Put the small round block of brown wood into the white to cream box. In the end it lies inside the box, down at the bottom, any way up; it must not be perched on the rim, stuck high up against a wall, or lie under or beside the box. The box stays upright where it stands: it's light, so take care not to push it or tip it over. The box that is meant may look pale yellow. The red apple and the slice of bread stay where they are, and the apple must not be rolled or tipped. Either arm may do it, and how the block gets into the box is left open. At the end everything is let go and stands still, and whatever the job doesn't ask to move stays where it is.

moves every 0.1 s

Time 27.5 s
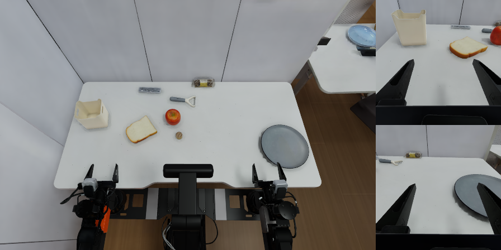C562 R579697311496495600600498504095 L415703312500504600600497500094

L501495501497501499500
L502489501494502498500
L505480506487503495491
L508475511481505492491
L512477522476506491489
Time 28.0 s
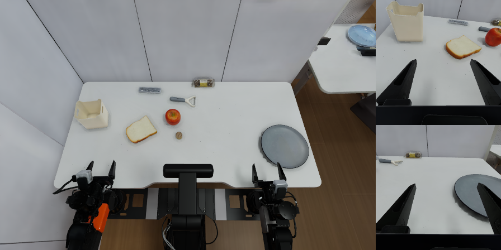C562 R579697311496495600600498504095 L417696315505521598599487498085

L518483530474508492493
L525491538473506493490
L531496543473505494493
L551502545473511497490
L552505548473505499493
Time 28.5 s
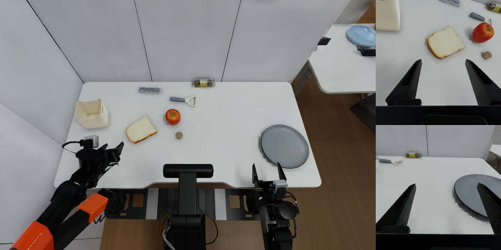C562 R579697311496495600600498504095 L430690332516555582596471500069

L559511544475505502490
L562515540478504504493
L565520533480503506492
L567521529482502508495
L568525522484503510500
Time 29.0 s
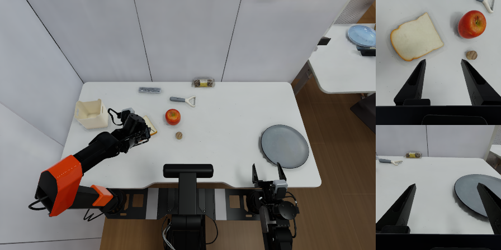C562 R579697311496495600600498504095 L457694348515578561597476508057

L569529518486503510500
L567535513487503512500
L565538510488502513500
L556540505490502512500
L546541503491502512500
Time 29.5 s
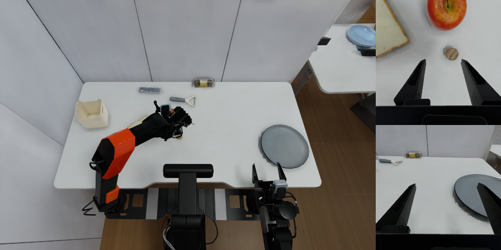C562 R579697311496495600600498504095 L484706353501589546599493511057

L530532501493502509500
L520523501496502506500
L509512500498501503500
L505504500
L503500499
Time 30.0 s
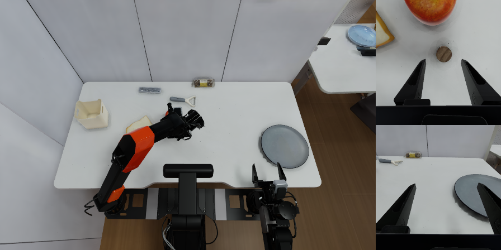C562 R579697311496495600600498504095 L490714354495591542600501510057

L503498499
L502498499
L502499500
hold
hold
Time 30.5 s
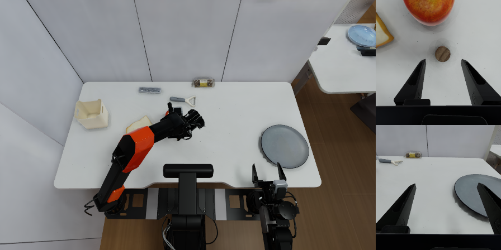C562 R579697311496495600600498504095 L491713354496591542600500509057

hold
hold
L500506500
L501513500
L500522501
L499527502
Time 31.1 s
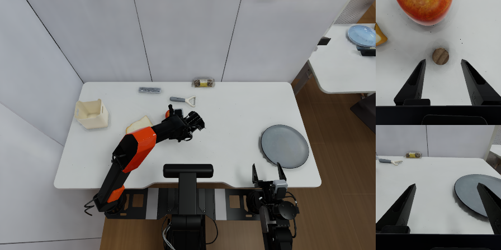C562 R579697311496495600600498504095 L492718354497590543600499509057

L497526503
L497523504
L497516503
L497511502
L497505502500499500460
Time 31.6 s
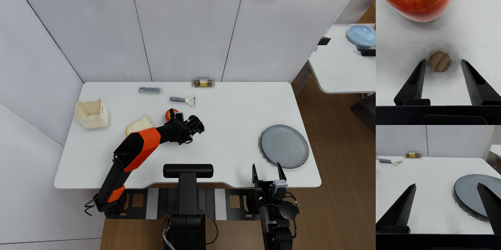C562 R579697311496495600600498504095 L492726355496590543600500509049

L497503502500500500460
L497502501500500500460
L497501501499499500469
L497501501499499500469
L497501501499499501469
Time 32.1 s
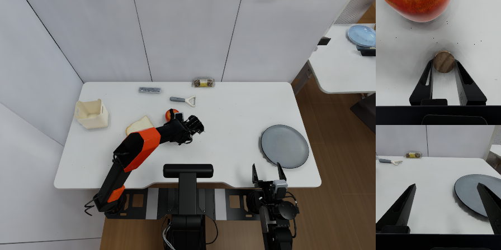C562 R579697311496495600600498504095 L492726355497590543600499509031

L497501501
L498502501
hold
hold
hold
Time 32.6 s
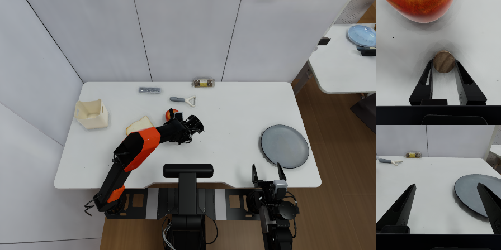C562 R579697311496495600600498504095 L492726355496591542600500509031

hold
L500494500
L499486500
L495468501501500499490
L494451503502500497490
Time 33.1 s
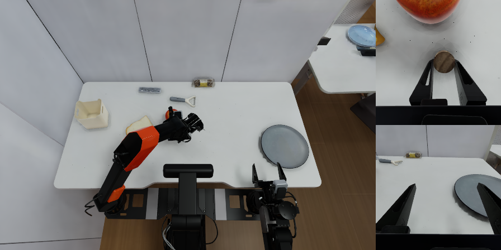C562 R579697311496495600600498504095 L489721355493591540599503510031

L484436507503500496490
L475430509503500496490
L463434511503500496490
L456440512503500496490
L447449514503498496490
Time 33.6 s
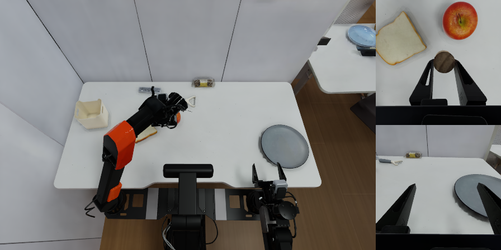C562 R579697311496495600600498504095 L473695359495591540600502508031

L442455515504498496490
L436464514503498497490
L434468514503498498490
L431476514503497498490
L431482514503497498490
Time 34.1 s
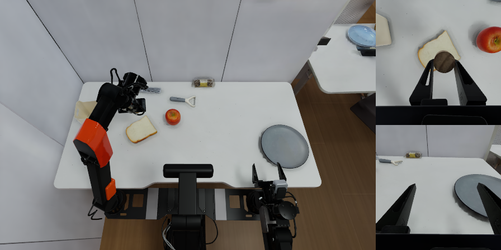C562 R579697311496495600600498504095 L442683367497591541600500507031

L429489513502497499490
L430494514502497500490
L430502514501497500490
L431506514501497500490
L433512514501497500490
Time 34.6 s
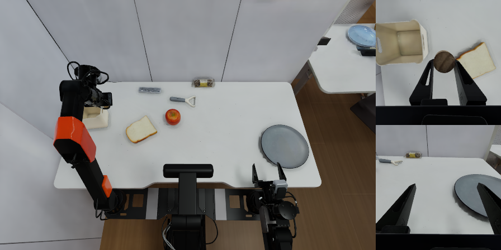C562 R579697311496495600600498504095 L409684374496591542600501507031

L435517514500497499490
L446519511499497499490
L456518510
L473512507
L483507504
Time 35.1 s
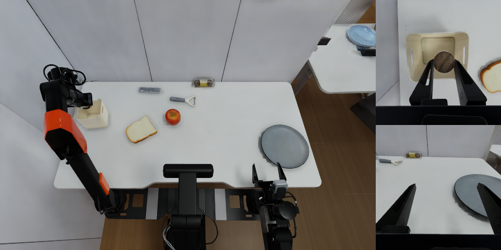C562 R579697311496495600600498504095 L387692379496592540599500510031

L493502502
L498498501
L502496501
L502496500
L502496500
L502496500
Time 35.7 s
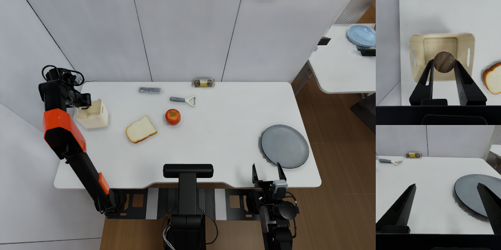C562 R579697311496495600600498504095 L386693379496592540599499511031

L502497500
L502497500
L501498500
hold
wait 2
L500506500497500500490
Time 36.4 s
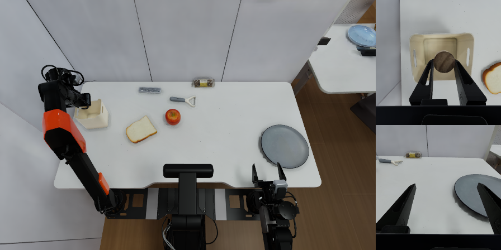C562 R579697311496495600600498504095 L386693379496591540599500510031

L500512500494500500490
L499526500489500499490
L500538501485500499490
L500543501483500499490
L501543502484501498490
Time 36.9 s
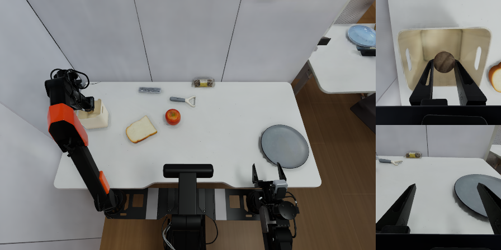C562 R579697311496495600600498504095 L386705378498597523599500510031

L501536502487501499490
L500531501488500499490
L501521501492500499490
L500515502495500500490
L500509501
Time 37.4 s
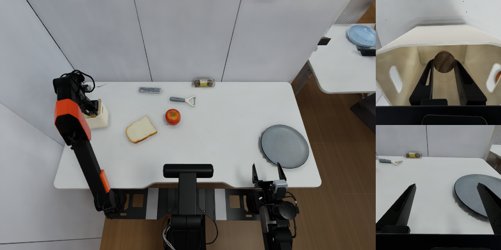C562 R579697311496495600600498504095 L386715378499600509600500510031

L500504501
hold
hold
hold
L500501500500500500514
L501501500500500500514
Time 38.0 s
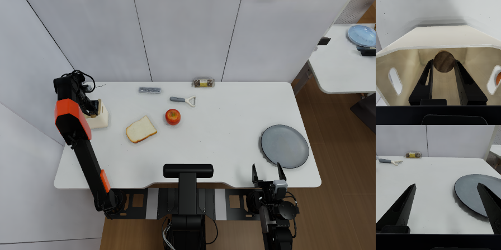C562 R579697311496495600600498504095 L386715378499600509600500510037

L501501500500500500511
hold
hold
hold
L500494500502500500500
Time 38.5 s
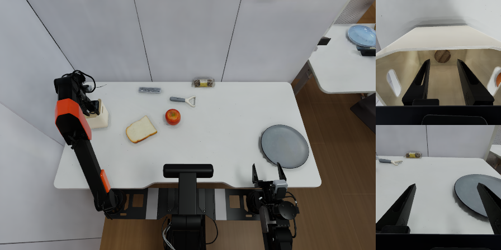C562 R579697311496495600600498504095 L386715378499600509600500509043

L500488501504500501500
L500474501510499501500
L500463501515499501500
L500452498519499501500
L500447496521499502500
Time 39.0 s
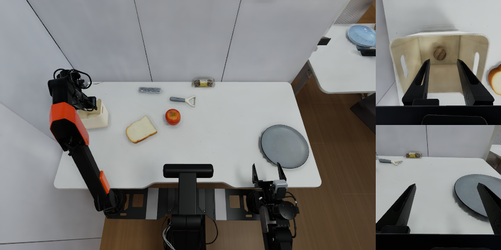C562 R579697311496495600600498504095 L387703379498596528600500509043

L500451488520499502540
L503455481518499502540
L503467481513499501535
L502475485510500501516
L500487491505499500506
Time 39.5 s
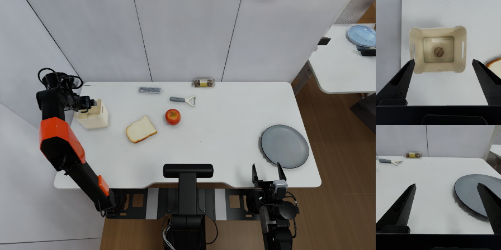C562 R579697311496495600600498504095 L388688374495587549600500510093

L499495495
L499499499
hold
hold
hold
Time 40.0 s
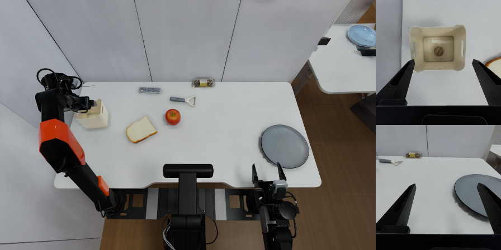C562 R579697311496495600600498504095 L388687373495587549600500510093

hold
hold
hold
hold
hold
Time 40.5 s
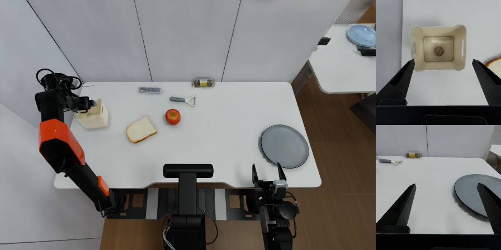C562 R579697311496495600600498504095 L388687373495587549599500510093

hold
hold
hold
hold
hold
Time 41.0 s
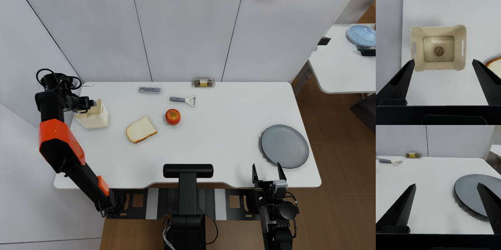C562 R579697311496495600600498504095 L388687373495587549599500510093

done
